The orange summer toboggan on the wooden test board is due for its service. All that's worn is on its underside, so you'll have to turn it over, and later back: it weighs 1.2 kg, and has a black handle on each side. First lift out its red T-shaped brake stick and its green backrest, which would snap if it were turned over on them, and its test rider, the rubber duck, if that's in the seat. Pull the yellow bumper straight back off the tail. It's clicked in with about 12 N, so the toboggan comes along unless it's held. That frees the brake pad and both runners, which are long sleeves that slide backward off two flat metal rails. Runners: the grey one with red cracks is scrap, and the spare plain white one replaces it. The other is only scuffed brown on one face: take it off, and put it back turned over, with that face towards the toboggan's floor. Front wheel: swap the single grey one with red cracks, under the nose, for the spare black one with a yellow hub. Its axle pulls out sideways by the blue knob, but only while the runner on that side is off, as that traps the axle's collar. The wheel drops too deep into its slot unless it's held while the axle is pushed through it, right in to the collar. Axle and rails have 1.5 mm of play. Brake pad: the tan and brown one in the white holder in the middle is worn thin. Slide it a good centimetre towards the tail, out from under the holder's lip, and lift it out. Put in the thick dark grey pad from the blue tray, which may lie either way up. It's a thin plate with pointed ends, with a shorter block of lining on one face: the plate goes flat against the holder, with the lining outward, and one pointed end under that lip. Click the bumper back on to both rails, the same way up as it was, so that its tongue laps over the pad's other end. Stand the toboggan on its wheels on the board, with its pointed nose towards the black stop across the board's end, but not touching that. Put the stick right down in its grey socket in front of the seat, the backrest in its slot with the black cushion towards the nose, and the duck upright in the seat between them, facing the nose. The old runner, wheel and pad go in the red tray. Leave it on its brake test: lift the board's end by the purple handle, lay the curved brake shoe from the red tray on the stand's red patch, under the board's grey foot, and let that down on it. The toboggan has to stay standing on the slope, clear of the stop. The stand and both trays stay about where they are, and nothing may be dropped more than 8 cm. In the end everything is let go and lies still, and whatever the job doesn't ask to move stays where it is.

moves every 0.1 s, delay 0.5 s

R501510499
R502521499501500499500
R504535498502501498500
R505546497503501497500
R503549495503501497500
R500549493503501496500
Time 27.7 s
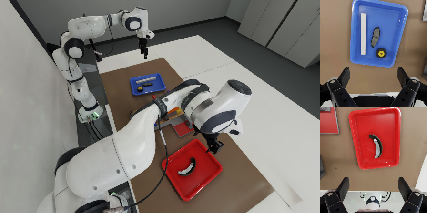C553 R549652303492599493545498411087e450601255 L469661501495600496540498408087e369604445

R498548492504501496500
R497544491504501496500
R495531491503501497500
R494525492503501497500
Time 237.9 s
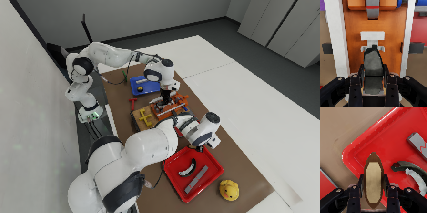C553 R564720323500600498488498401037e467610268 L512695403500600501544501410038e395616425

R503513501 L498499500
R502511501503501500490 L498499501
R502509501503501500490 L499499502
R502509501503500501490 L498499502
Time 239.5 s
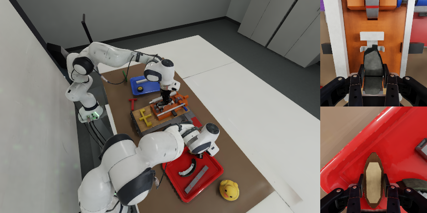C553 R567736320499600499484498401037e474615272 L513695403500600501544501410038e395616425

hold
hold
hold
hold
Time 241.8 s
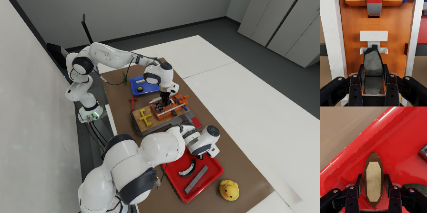C553 R567739320499600500484500401049e475616272 L512701403501600501545500411038e395615425

R498501500 L503502500
R498501500 L503502500
R498501500 L503502500
R498501500 L503501500
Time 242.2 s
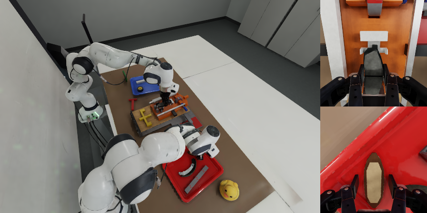C553 R568740320499600500484500401056e475616273 L512701403501600501546500411038e395615425

R498501500 L505500501
R498501500 L507500502
R498501500 L510500503
R498501500 L512500504
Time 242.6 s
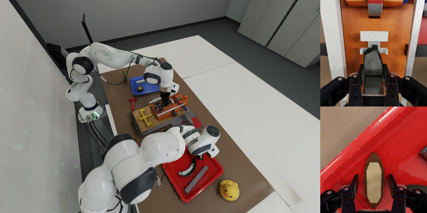C553 R568740320499600500484500401056e475616273 L512701403501600501546500411038e395615425

R498501500 L513501505
R498501500 L513501505
R498490500 L510501503
R498479500 L507501502
R498464501 L504501501
R498449500 L504501501
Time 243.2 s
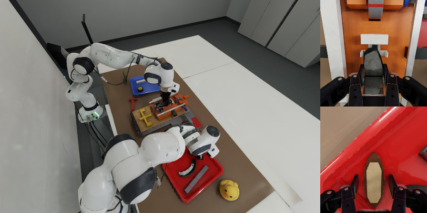C553 R568740320499600500484500401056e475616273 L514701404501600501547500412038e396616425

R499453498 L504501501
R499457502503504503486 L504501501
R499465508507507505486 L504501501
R499473516512511509487 L504501501
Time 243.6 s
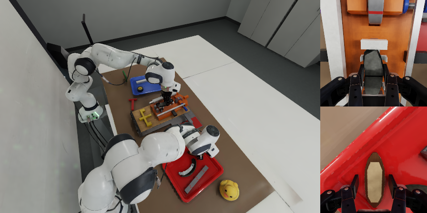C553 R567739321499600500485500401056e475616272 L515701405502600501547500412038e397617425

R500478520515512511500 L504501501
R502479523516513513500 L504501501
R502480525517512514500 L504500501
R502481529517512516500 L503501501
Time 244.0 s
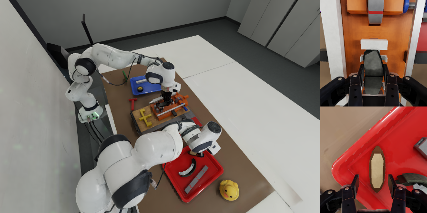C553 R566728323498600505483504402042e471613270 L515701405501600501547501412038e397617425

R503483531517511516500 L501501500
R504484532517511517500 L501501500
R504484533517510517500
R504484533517510518500
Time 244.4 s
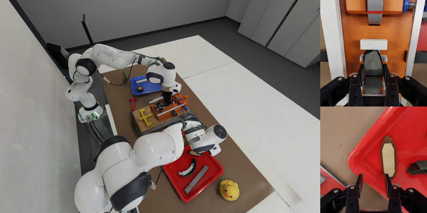C553 R564725329491598520470516406042e471612269 L516701405500600501546501411038e398618425

R504483533517509519500
R503482533517509519500
R504481533517509520500
R503480533517509521500
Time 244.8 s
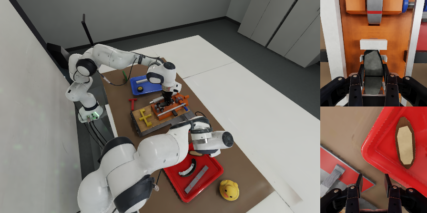C553 R562722338481590539454527415042e474614268 L516701405500600501546501411038e398618425

R503479533517508522500
R503479533516508522500
R503478533516507523500
R503478533516506523500
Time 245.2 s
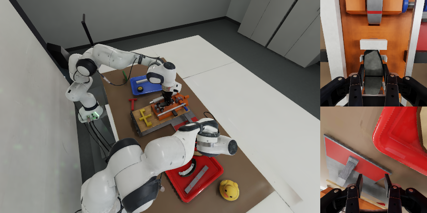C553 R561719348472576558438532428042e480618268 L516701405500600501546501411038e398618425

R503477533516505524500
R504477532516504524500
R504476532516504525500
R504476532516503525500
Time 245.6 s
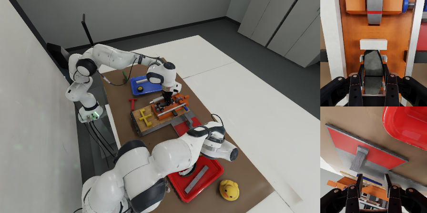C553 R560717356466561571427531439042e485622268 L516701405500600501546501411038e398618425

R504475531516502525500
R504475530517501525500
R505474530517500525500
R504476527515499521500
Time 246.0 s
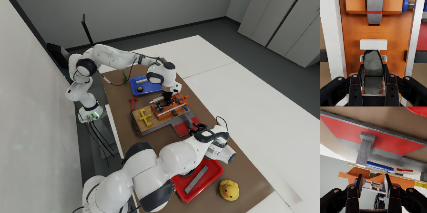C553 R559715365460542582417522449042e490627268 L516701405500600501546501411038e398618425

R504477523512498516500
R504478519510498512500
R505477514508498508500
R504477510506497506500
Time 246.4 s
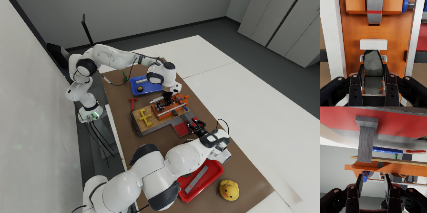C553 R557712375458520588411509455042e496634269 L516701405501600501546501411038e398618425

R504478508505497504500
R504479507504497503500
R503480508504498503500
R502482509503498503500
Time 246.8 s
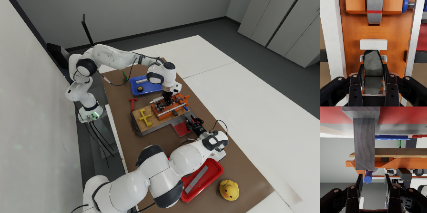C553 R556712383457505590410500457042e500641270 L516701405501600501546501411038e398618425

R503483508503498502500
R504484507502498502500
R506485505502498502500
R507485504502499502500
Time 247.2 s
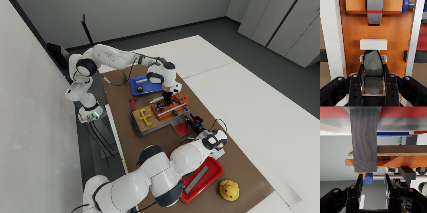C553 R555710385456502590410499456042e500642271 L516701405501600501546501411038e398618425

R508485503502499502500
R508486503502499501500
R507486503502499501500
R507486503502499501500
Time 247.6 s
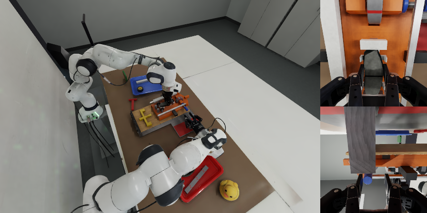C553 R554709387456502590410499456042e500642271 L516701405501600501546501411038e398618425

R507486503502499501500
R507486503502499501500
R507486503502499501500
R507487502
R505491501
R503495499
R501499497
R499500496
